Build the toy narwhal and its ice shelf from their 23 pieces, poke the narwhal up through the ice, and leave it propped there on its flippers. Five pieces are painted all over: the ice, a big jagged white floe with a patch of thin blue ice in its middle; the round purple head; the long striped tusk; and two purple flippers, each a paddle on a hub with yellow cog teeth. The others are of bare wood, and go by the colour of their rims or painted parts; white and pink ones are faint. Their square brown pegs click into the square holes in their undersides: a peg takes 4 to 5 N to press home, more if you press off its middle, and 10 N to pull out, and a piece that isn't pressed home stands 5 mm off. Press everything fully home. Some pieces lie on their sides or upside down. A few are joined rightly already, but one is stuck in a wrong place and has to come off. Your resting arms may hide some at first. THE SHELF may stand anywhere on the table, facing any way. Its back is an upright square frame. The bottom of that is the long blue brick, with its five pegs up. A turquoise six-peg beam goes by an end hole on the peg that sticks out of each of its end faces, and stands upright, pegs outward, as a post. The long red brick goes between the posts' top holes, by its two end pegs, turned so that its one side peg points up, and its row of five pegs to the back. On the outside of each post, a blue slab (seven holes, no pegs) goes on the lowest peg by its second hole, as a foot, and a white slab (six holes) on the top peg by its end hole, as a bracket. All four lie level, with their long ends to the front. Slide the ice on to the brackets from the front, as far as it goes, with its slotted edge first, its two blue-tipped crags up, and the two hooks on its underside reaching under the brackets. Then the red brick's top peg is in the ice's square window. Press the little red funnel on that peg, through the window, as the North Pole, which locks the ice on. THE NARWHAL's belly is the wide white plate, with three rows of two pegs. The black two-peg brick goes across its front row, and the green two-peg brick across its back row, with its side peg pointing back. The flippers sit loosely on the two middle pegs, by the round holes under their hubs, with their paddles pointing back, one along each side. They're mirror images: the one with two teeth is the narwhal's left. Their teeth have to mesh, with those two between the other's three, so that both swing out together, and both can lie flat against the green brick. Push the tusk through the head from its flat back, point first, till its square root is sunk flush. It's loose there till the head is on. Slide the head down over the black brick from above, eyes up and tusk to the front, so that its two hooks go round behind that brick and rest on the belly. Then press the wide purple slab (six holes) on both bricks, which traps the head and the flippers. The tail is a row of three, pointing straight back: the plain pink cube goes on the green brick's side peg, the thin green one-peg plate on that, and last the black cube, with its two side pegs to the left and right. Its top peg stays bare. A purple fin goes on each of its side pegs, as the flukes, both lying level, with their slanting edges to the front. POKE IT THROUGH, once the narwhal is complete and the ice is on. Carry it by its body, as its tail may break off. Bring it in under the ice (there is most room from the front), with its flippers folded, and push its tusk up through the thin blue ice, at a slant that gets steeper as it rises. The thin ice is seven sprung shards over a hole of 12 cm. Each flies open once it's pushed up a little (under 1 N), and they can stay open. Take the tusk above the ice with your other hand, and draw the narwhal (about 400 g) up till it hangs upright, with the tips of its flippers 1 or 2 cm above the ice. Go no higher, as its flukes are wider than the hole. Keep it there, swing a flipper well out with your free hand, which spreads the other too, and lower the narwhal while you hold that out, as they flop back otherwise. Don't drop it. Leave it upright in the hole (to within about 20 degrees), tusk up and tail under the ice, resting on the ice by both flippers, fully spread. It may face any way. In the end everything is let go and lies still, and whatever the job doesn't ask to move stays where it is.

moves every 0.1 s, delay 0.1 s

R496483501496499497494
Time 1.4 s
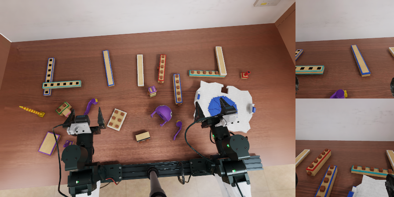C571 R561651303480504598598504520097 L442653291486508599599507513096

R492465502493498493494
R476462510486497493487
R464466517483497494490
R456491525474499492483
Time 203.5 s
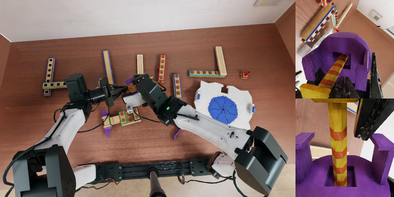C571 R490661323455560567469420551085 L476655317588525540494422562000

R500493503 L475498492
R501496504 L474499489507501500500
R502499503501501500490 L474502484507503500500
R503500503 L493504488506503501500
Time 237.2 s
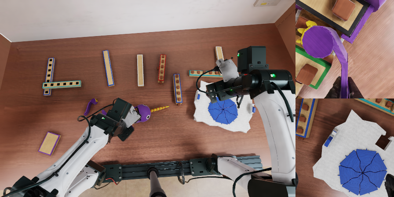C571 R570648313495595531594494533096 L478685279514598513573499432005

L500499502
L500498502
L500499502
L500499502
L500499502
L500499502
L500499502
L500499502
L500498502
L500498502
L500498502
L497495503506496501496
L494492504512493502496
L494495501509494501496
L494501497503497502496
L496506496499499502496
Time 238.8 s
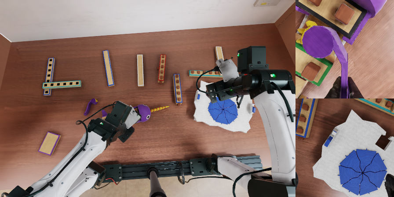C571 R570648313495595531594494533096 L478683279515597520574503433005

L497506496498500502496
L497506496
L497505497
L497504498
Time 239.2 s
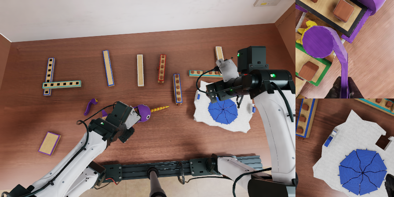C571 R570648313495595531594494533096 L478683279514597519574503433005

L496504498
L496504498
L496504498
L496504498
L496504498
L496504498
L497503499
L498501499
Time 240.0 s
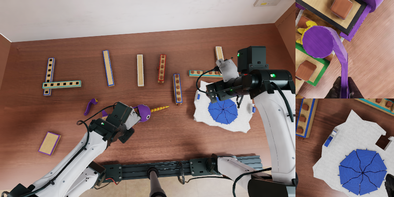C571 R570648313495595531594494533096 L478684278514597519574502433005

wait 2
L497502502499498500496
L495504503499497500496
L494505504499497501496
L497503502
L500502500499500500496
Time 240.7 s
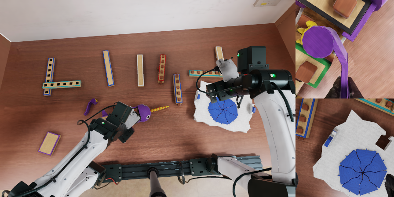C571 R570648313495595531594494533096 L478685279513598518575502433005

L501500500
L501500500
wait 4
L501501500
L501501500500501500496
hold
hold
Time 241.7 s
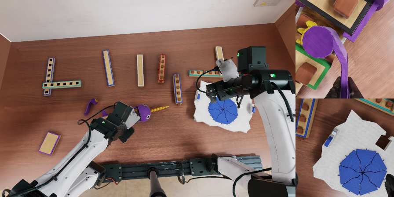C571 R570648313495595531594494533096 L478686279513598517574502433005

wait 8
L500502499499500501496
L499504498498500501496
L499504499
L499503499
L499505499498500501496
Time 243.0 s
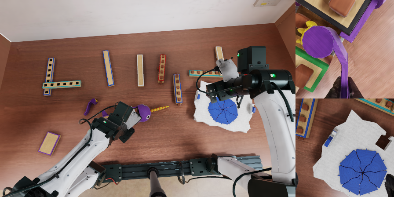C571 R570648313495595531594494533096 L478687279512598516574502433005

L499506500
L499505500
L499502500
hold
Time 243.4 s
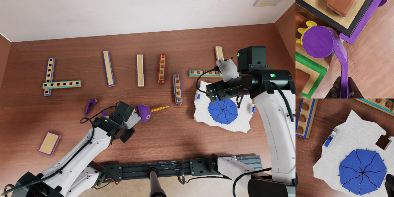C571 R570648313495595531594494533096 L478688279511598515574502432005

hold
L499500500499499500516
L499500500499499500516
L502475504502499499512
L504449509506500497500
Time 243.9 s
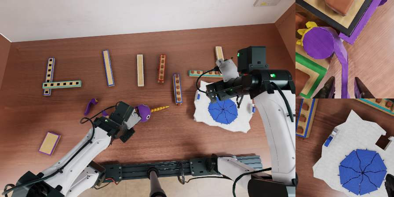C571 R570648313495595531594494533096 L477688277510599512574501432019

L503436514509498495500
L502435518510496494500
L487468511505494498500
L477494510503491499500
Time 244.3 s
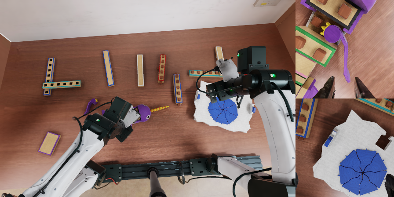C571 R570648313495595531594494533096 L476672279512598517576502434019

L464504514503488499505
L455506516503486499505
L447508520502484499506
L444511521501484498500
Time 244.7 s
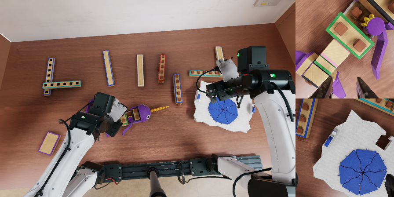C571 R570648313495595531594494533096 L461674285507597522587505451025

L440504529503484498505
L439496536507484498500
L444491536509485498500
L448490535509486498500
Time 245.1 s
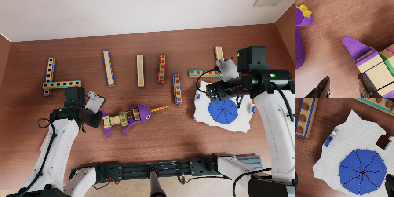C571 R570648313495595531594494533096 L439677294501596527596507473030

L459493525506489497500
L465495522506491497500
L476492518506494498500
L483492516505496498500
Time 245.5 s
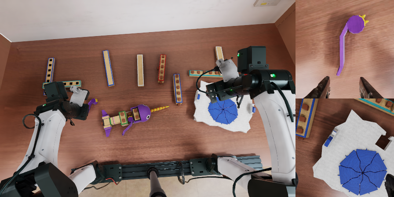C571 R570648313495595531594494533096 L426679299498596529599507485030

L497497507502499497500
L505504501500501496500
L508504499500501496500
L509504498500502497500
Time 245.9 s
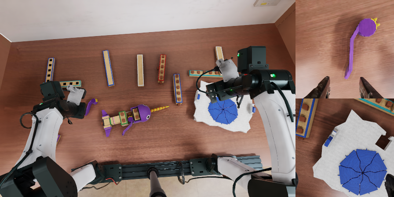C571 R570648313495595531594494533096 L425679299498596529599506486030

L507503499500501497500
L505501501
L505499502
L505499502
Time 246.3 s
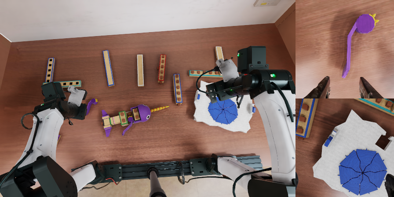C571 R570648313495595531594494533096 L426680299499596528599505486030

L505499502
L505499502
L505499502
L504499502
L502499501
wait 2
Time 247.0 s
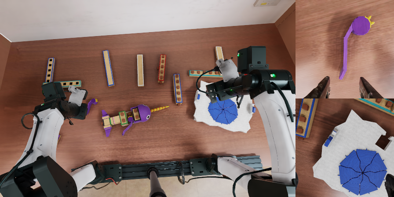C571 R570648313495595531594494533096 L427680299501596529599503485030

hold
hold
L498511503498498501500
L497521506497496502500
L496525506496495502500
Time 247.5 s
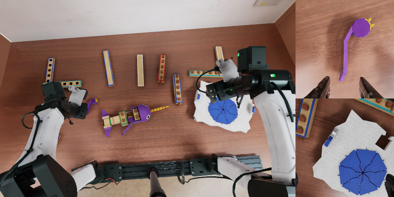C571 R570648313495595531594494533096 L427682301501596530599503485030

L497524501495495502500
L496520500497495502500
L497517499498496502500
L497514498497497502500
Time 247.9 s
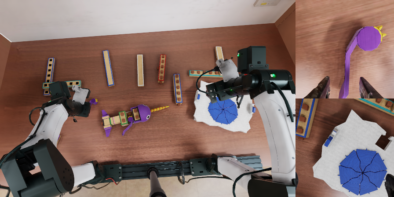C571 R570648313495595531594494533096 L426689303501596528599503487030

L498512498497497502500
L497512499498498502500
L497509499498498502500
L500507498499500501500
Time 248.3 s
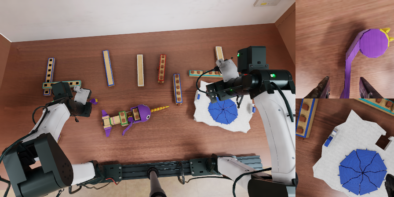C571 R570648313495595531594494533096 L427692304501596527599503488030

L502504499500501500500
L502502499500502500500
L503502499
L503502499
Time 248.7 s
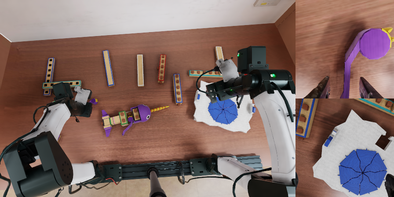C571 R570648313495595531594494533096 L427693304501596527599503487030

L502502499
L501502499
L501502499
L501501499
L501501499
L501501499
L501501499
L501501499
hold
L500501499500500500470
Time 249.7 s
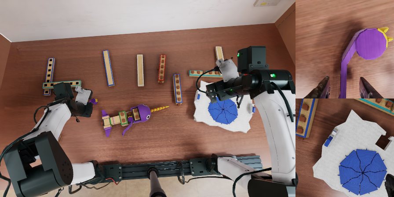C571 R570648313495595531594494533096 L427693303501596527599503486030

L500501499500500500470
L499500500500500500490
hold
hold
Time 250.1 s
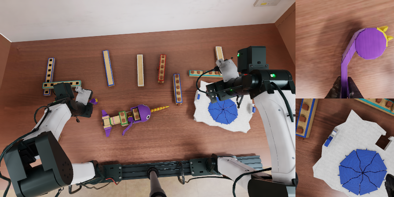C571 R570648313495595531594494533096 L428693304501596527599503486005

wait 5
L499479507503502501496
L498457514506504502496
L507449520507514504496
L515447527509523505496
L528460521504533504496
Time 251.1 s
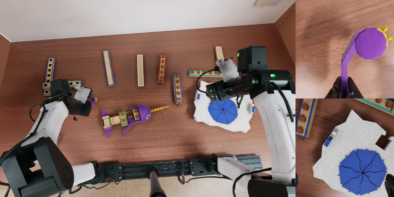C571 R570648313495595531594494533096 L430683305503597525597503475005

L534471515500539502496
L536473515501542502496
L537475514502544502496
L538476512503544501496
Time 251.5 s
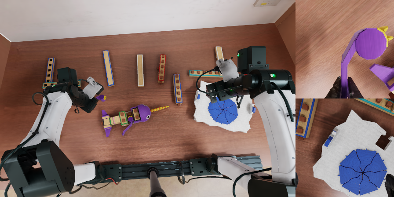C571 R570648313495595531594494533096 L442676306512598517578501438005

L538478511504545501496
L538482509505545500496
L539485506504545499496
L539488503504545498496
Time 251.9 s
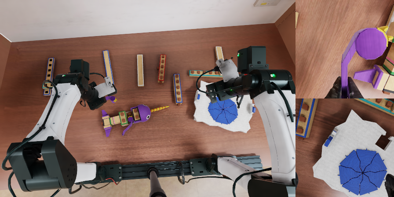C571 R570648313495595531594494533096 L453672307518598510542502409005

L540491502504545497496
L537494501504542496496
L535496500504539496496
L527504496503532496496
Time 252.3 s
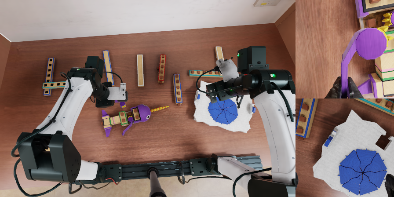C571 R570648313495595531594494533096 L464672306523597501499501400005

L522512491501526496496
L514514493500516497496
L508516494499509498496
L505510497499504498496
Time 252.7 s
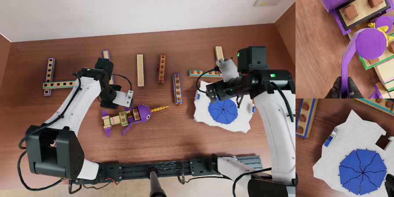C571 R570648313495595531594494533096 L469676304524597497478502402005

L504505498499502498496
L504502498
L504501499
L504501499
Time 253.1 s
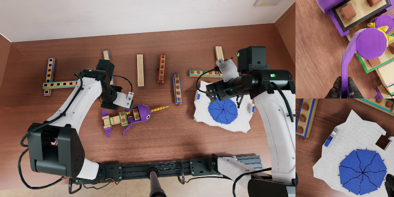C571 R570648313495595531594494533096 L469677304524597496477502403005

L503501499
L503501499
L503501499
L503501499
L504501499
L503501499
L502501499
L502501499
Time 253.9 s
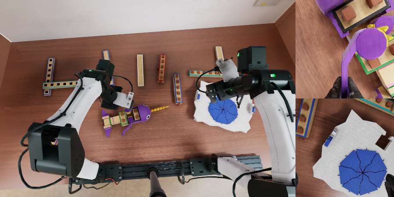C571 R570648313495595531594494533096 L469677304525597496477502403005

L502501499
L502501499
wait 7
L499507500499501501496
L499513500498502501496
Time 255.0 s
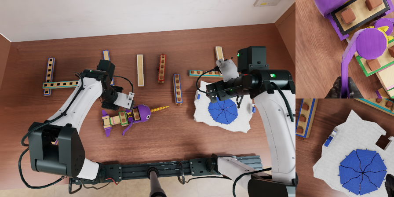C571 R570648313495595531594494533096 L470677304526597496476502403005

L499512500498502501496
L496510501498501501496
L494507503
L493507504499500500496
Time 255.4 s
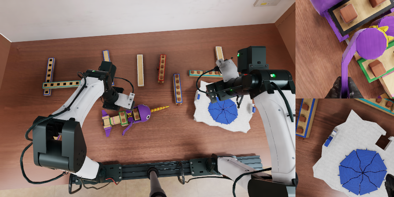C571 R570648313495595531594494533096 L470682304525596492476499403005

L492507504
L493505504
L497501504
L501499501500502500496
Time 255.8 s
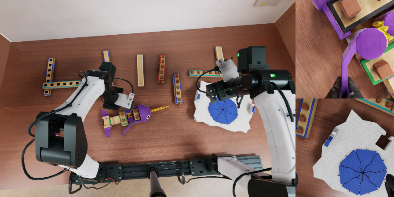C571 R570648313495595531594494533096 L469684304525596491475497403005

L502499501
L502499502
L501498503
L501497503
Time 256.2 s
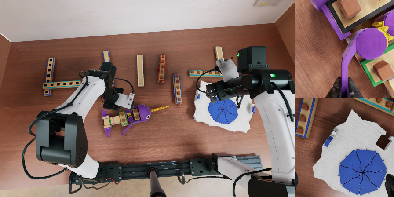C571 R570648313495595531594494533096 L469684304525596490475497403005

L500497503
L500497503
L500497503
L500497503
L500497503
L500497503
L500497503
L500497503
L500498503
L500498503
L500498503
L500500502501501500496
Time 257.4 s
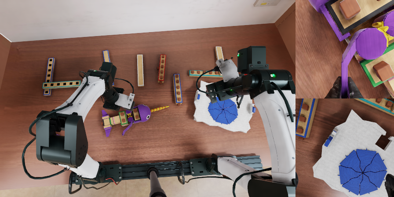C571 R570648313495595531594494533096 L469684304525596490474497403005

L500503500500501500496
L500503500
L500503499
L500502499
hold
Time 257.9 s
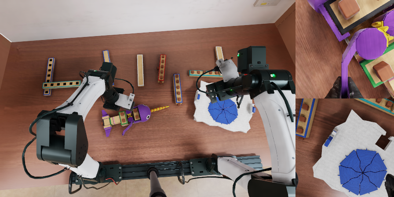C571 R570648313495595531594494533096 L469685304525596490474497404005

hold
hold
hold
hold
L500501500
L500501501501501500496
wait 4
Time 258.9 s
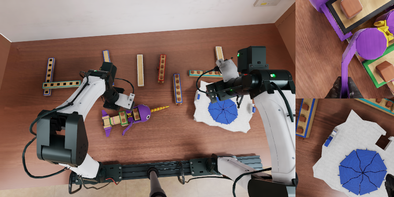C571 R570648313495595531594494533096 L470685305525596491473498404005

hold
L500501499500501500496
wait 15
L500501500
hold
L500502499499501500496
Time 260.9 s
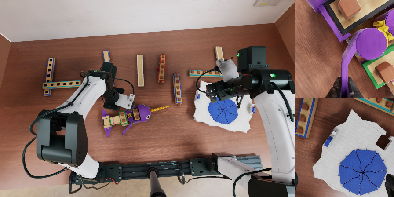C571 R570648313495595531594494533096 L470685304525596491472498404005

L500504498
L500505498498501500496
L500504498
L500506500
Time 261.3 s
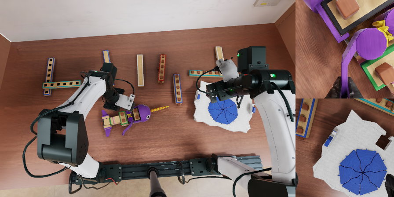C571 R570648313495595531594494533096 L470686304525596489471497404005

L500507500498500500496
L500509500
L500510500497500501496
L499509499497500501496
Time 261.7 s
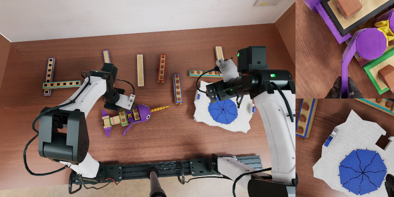C571 R570648313495595531594494533096 L470688304525596488471496404005

L499505499
hold
hold
L499501501500500501516
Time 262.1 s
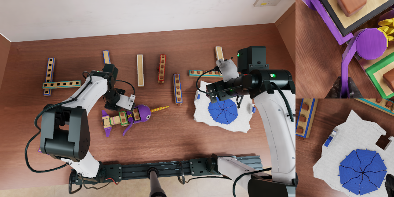C571 R570648313495595531594494533096 L470689304525596487471495404005

L499501501500500501516
L499501501500500501512
hold
hold
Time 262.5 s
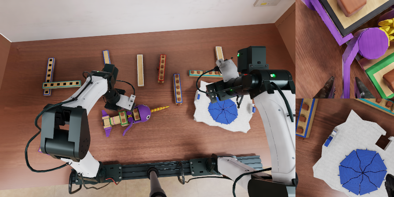C571 R570648313495595531594494533096 L470689304525596487471495404019

hold
L495474509504499500500
L491449516507497500500
L491437519509497499500
L491435518511498499500
L480464502507492503506
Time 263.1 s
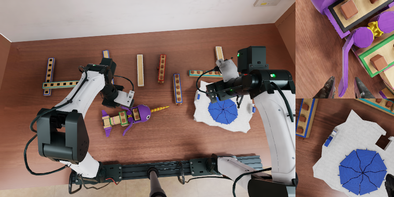C571 R570648313495595531594494533096 L469676306525596488472495404019

L468492490503485506506
L454504479500477508512
L447504473498471508510
L440499470500466508517
